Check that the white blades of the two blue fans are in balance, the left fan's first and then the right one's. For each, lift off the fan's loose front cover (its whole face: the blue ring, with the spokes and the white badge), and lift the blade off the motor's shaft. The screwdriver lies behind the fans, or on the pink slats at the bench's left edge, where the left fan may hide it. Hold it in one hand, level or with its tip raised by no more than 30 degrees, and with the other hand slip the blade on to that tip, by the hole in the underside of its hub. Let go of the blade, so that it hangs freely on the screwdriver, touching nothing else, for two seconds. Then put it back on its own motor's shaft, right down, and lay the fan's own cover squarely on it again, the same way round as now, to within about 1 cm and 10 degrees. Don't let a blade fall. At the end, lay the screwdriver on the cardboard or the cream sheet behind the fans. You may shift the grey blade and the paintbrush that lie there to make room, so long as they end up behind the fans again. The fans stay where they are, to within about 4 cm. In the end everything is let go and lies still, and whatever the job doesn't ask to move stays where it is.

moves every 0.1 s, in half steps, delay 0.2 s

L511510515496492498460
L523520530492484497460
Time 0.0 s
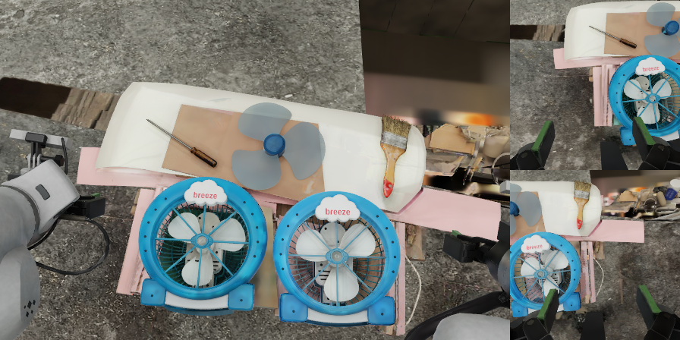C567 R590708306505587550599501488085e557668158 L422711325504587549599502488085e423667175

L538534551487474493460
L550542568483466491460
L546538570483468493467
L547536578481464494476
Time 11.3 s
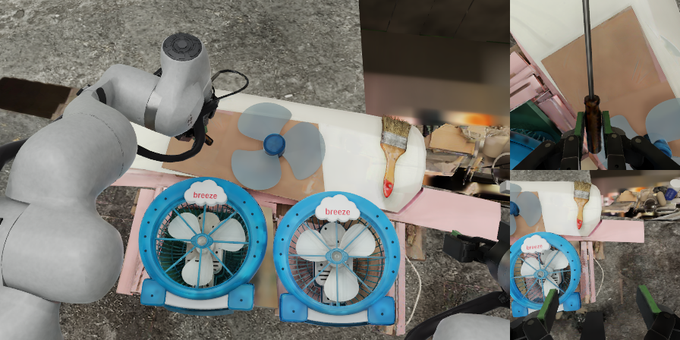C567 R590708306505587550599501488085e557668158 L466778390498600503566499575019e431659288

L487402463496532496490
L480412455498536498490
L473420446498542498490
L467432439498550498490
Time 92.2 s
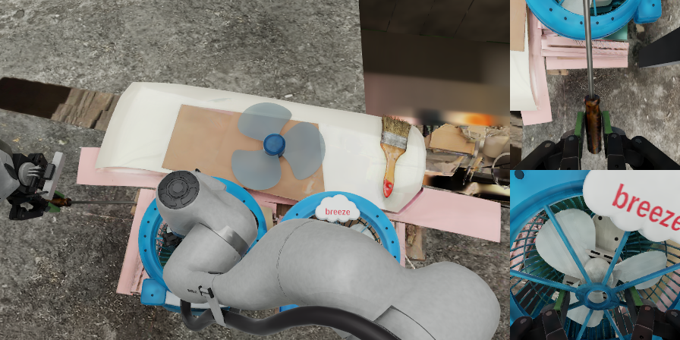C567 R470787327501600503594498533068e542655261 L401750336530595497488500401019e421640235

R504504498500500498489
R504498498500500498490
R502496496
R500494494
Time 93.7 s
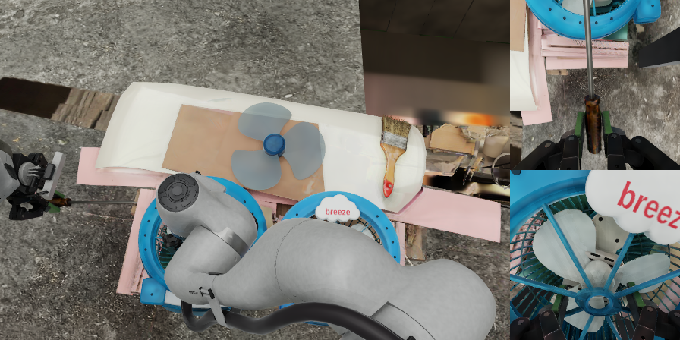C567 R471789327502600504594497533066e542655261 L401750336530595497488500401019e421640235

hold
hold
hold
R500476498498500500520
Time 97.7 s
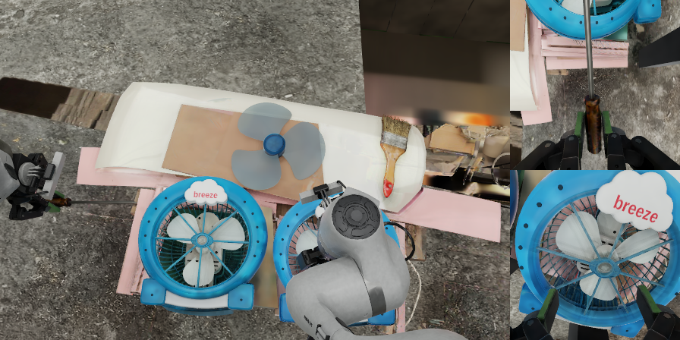C567 R540769314505599509594493533085e561640212 L401750336530595497488500401019e421640235

R517498511508494499500
R515498513508494499500
R513500513508496499500
R513500513508496499500
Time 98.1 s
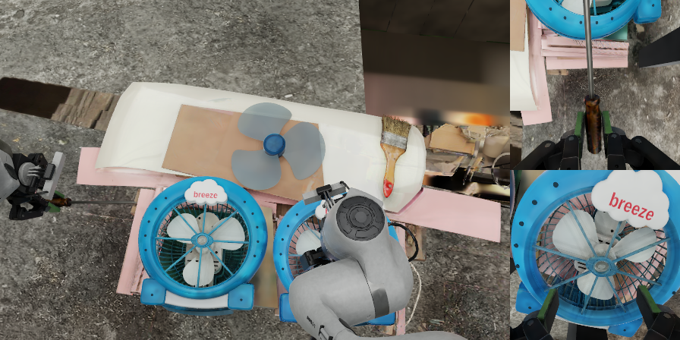C567 R541768314504599509594493533085e562640211 L401750336530595497488500401019e421640235

R511500511506496500500
R511500509506496500500
R508500505
R504500504
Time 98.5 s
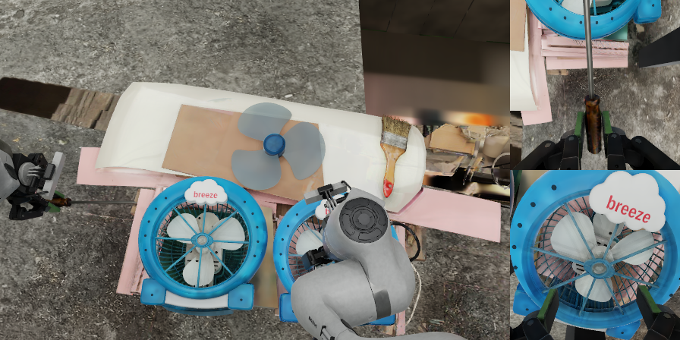C567 R542768315504599511594492534085e562640211 L401750336530595497488500401019e421640235

hold
hold
hold
hold
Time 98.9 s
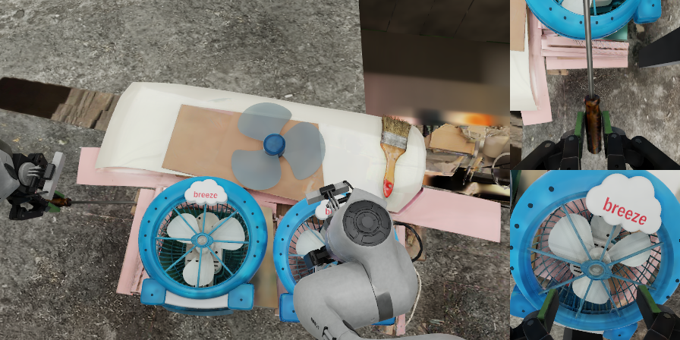C567 R543769316504599513593492535085e562640211 L401750336530595497488500401019e421640235

hold
R500520502
R502540504
R502556506
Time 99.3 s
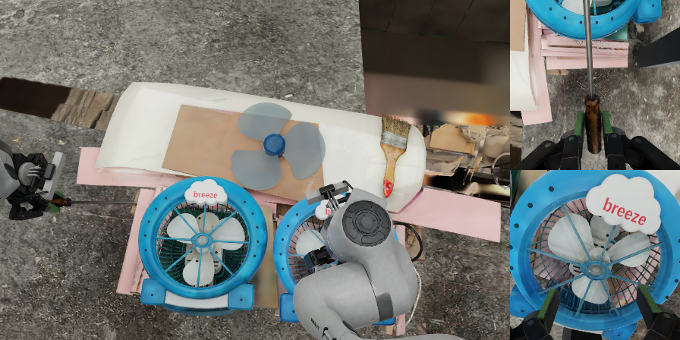C567 R543768316504599513593491535085e562640211 L401750336530595497488500401019e421640235

R500564506
R497560508
R495554508
R493544509
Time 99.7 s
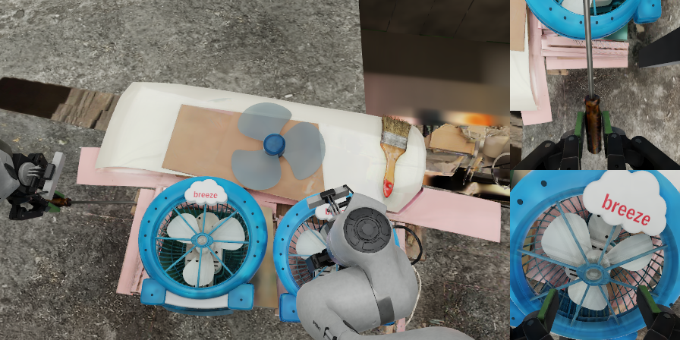C567 R544774316504599514593491536085e561640215 L401750336530595497488500401019e421640235

R493536509
R493528509
R493524509
R493520507
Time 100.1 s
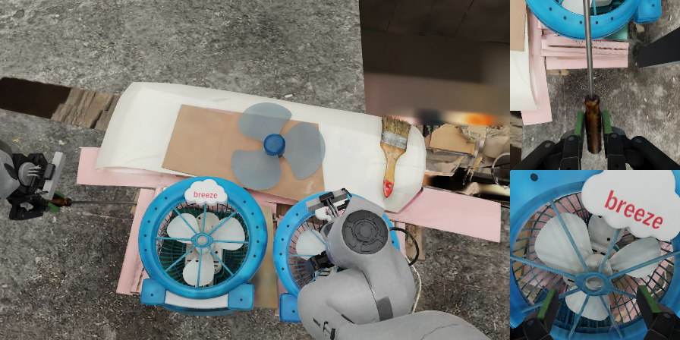C567 R544779316504599514593491537085e561640221 L401750336530595497488500401019e421640235

R493516507
R493512507
R493510507
R493510507
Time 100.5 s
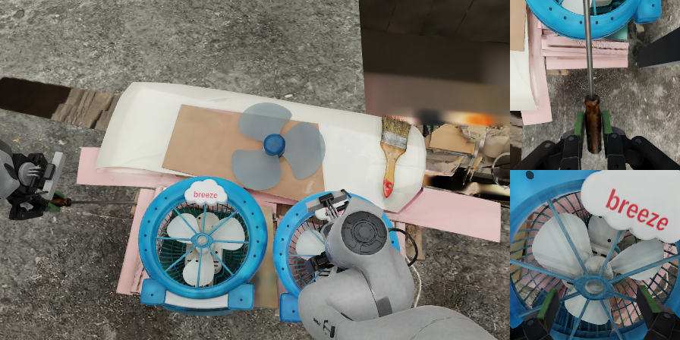C567 R544781316504599514593491537085e560640224 L401750336530595497488500401019e421640235

R493508507
R495508506
R497504506
R498502504
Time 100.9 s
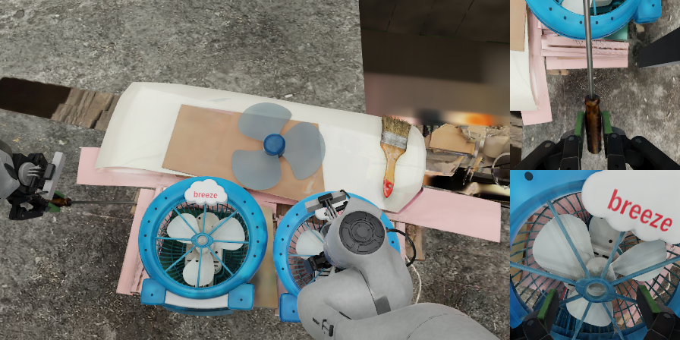C567 R544782317504599513593491535085e560640225 L401750336530595497488500401019e421640235

hold
R500500500
hold
R500502498
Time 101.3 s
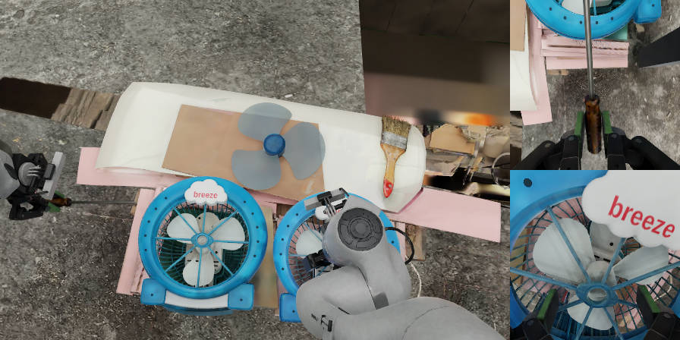C567 R543783318504599513593492535085e560640227 L401750336530595497488500401019e421640235

R500504498
R502508498
R502510500
R502508498
R502506498
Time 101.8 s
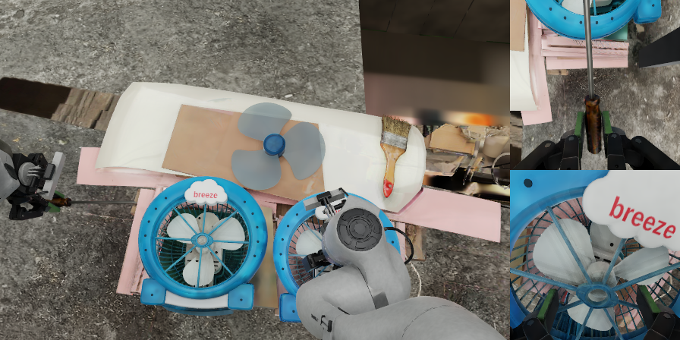C567 R543783318504599513593491535085e560640227 L401750336530595497488500401019e421640235

R500504498
hold
R500502498500500500460
R500500498500500500460
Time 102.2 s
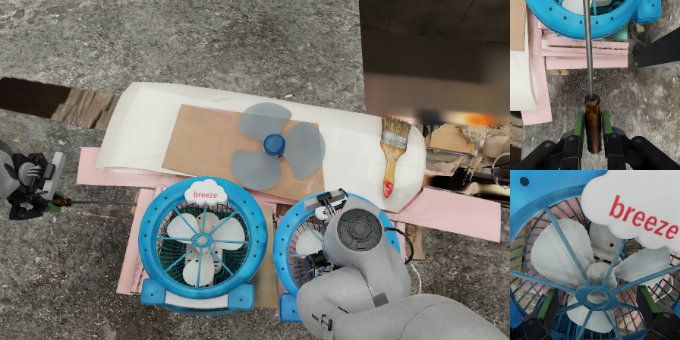C567 R543784318504599513593492535085e560640228 L401750336530595497488500401019e421640235

R502500498500500500460
R502500498500500500460
R502500498500500500460
R502500498500500500460
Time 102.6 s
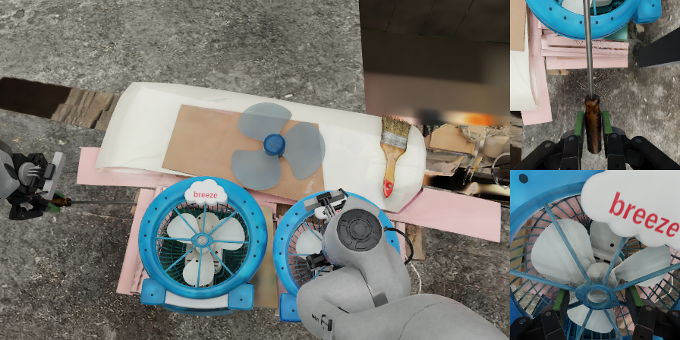C567 R543784318504599513593492535063e560640228 L401750336530595497488500401019e421640235

R502500498500500500460
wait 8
R499456492
R497414488
R481380486
R459354485
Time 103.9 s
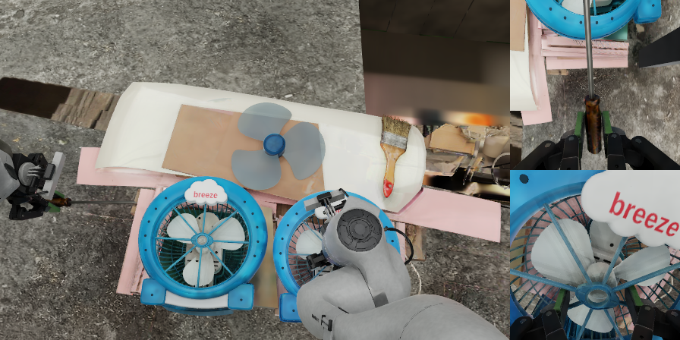C567 R544783317504599513594492534063e560640226 L401750336530595497488500401019e421640235

R429382492500498502490
R407420498
R396460503494498504490
R388484507492500505490
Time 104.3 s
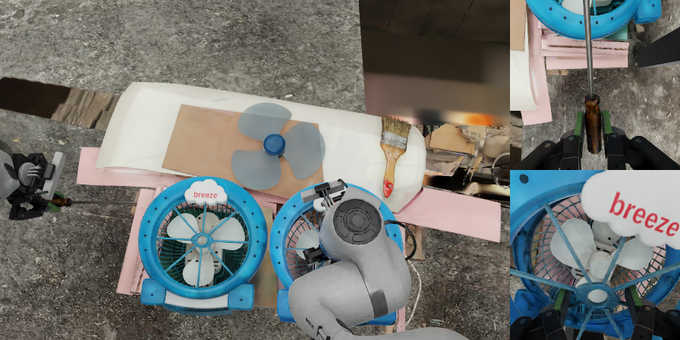C567 R538766317505599515593490534063e560640213 L401750336530595497488500401019e421640235

R385496512490502505490
R383500516490502505490
R379500518490502505490
R379500520490502503490
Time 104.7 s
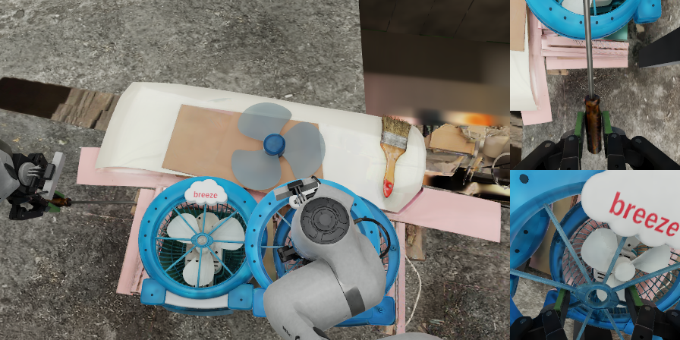C567 R525765317505599514593491535063e559640214 L401750336530595497488500401019e421640235

R381498520490502503490
R381498520490502501490
R383500522490502501490
R385500522492502501490
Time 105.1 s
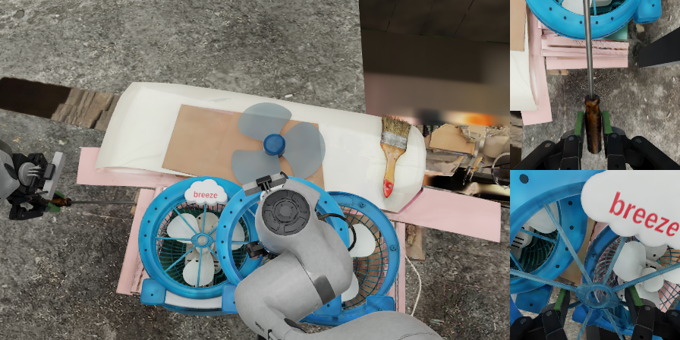C567 R512766319503599513594493534063e557640221 L401750336530595497488500401019e421640235

R385500522492502501490
R385500520492502501490
R385500520492502499490
R385500520492502499490
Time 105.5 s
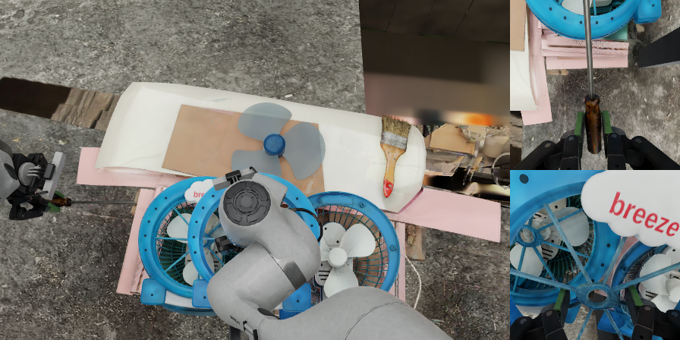C567 R497766321502599511594494534063e554641230 L401750336530595497488500401019e421640235

R383502520492502499490
R385504520492502499490
R415502517492502499490
R435520515494502499490
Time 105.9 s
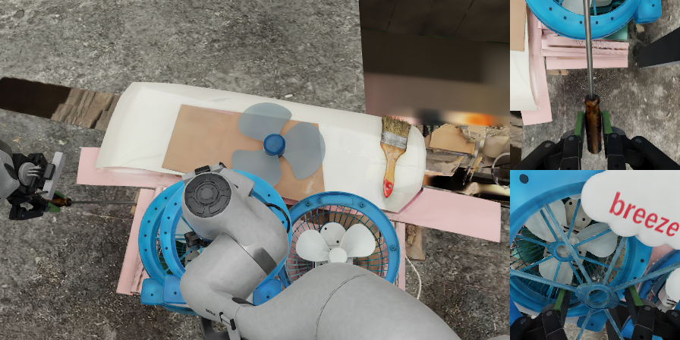C567 R481767324501599510594495534063e550644241 L401750336530595497488500401019e421640235

R453532514494502499490
R461540511
R463534509
R469530509
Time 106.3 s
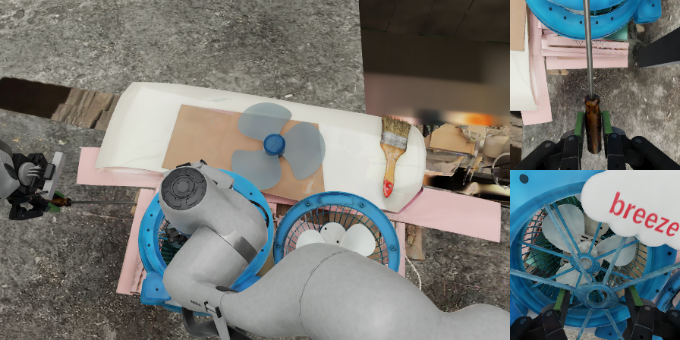C567 R475770325501600508594496533063e548647247 L401750336530595497488500401019e421640235

R473526510
R479518510
R483514509
R483510507
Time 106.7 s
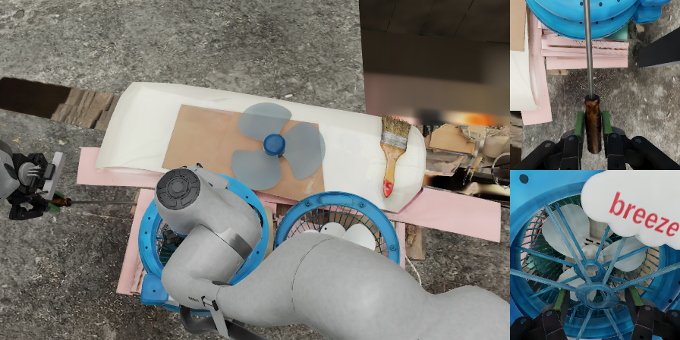C567 R473775325502600506594496533063e546649252 L401750336530595497488500401019e421640235

R483504507
R483502507
R483498507
R485498507
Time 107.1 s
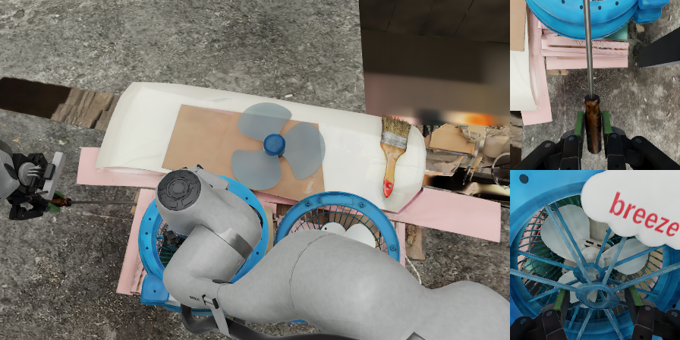C567 R473777325502600506594496533062e546650253 L401750336530595497488500401019e421640235

R485498507
R484498505
R484498505
R490498503
R496502502
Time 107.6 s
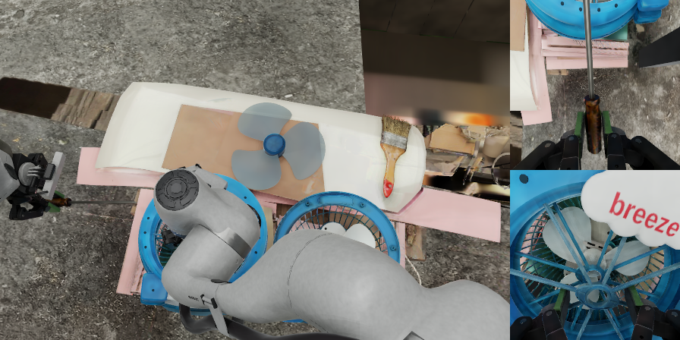C567 R471777326501600507594496533062e545650254 L401750336530595497488500401019e421640235

R502506502
R504508500
R504510498
R504510498
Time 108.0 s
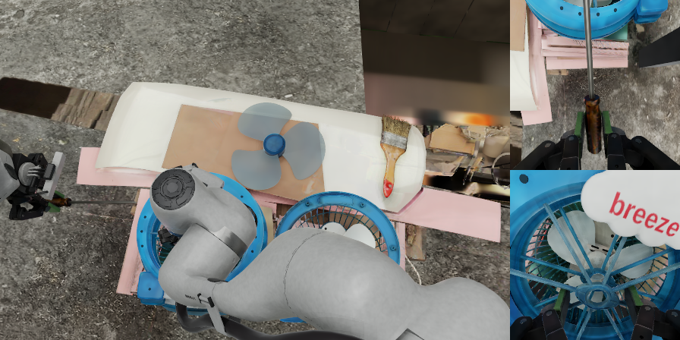C567 R470777327501600507594496533062e545651255 L401750336530595497488500401019e421640235

R502508498
R502508500
R502508500
R502508500
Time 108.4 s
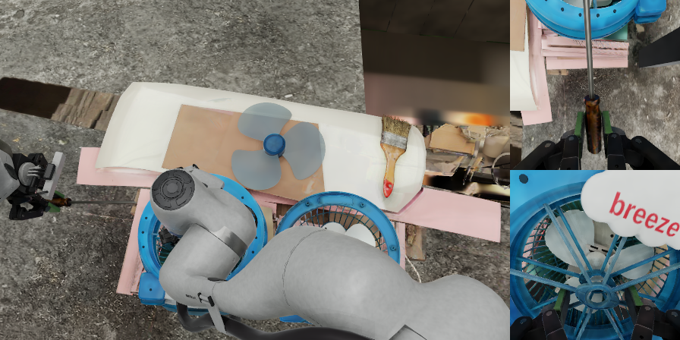C567 R470778327502600507594496533062e544651255 L401750336530595497488500401019e421640235

R502508500
R502508500
R502508500
R502508500
R502508500
R502508500
R502506500
R502510500500500500514
R502514500
R502514500
R502512500500500500496
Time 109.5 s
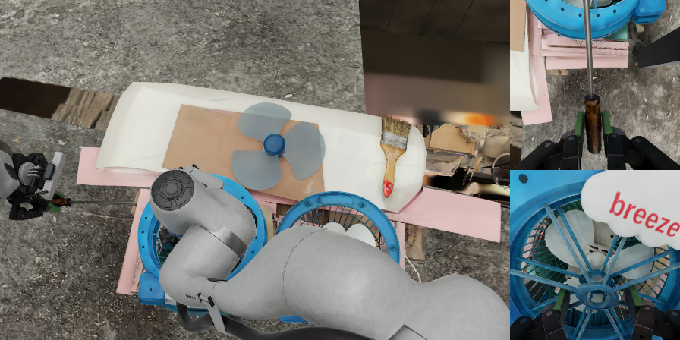C567 R470779327502600507594496533068e544651256 L401750336530595497488500401019e421640235

R502504498500500500489
R500496498500500500490
R500492496
R498492496
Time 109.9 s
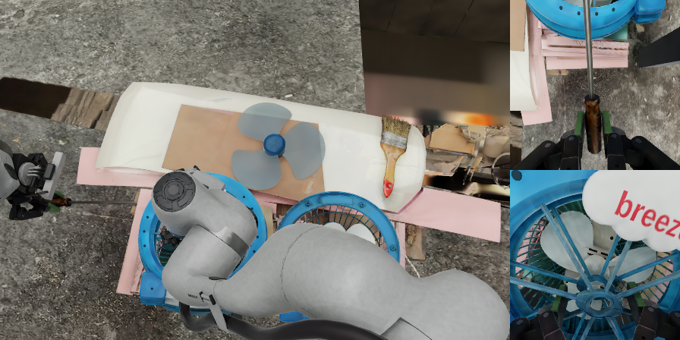C567 R471781327502600507594495533066e544652257 L401750336530595497488500401019e421640235

R500492496
R500492496
R500492496
R500492496
R502492496
R502494496
R502496496
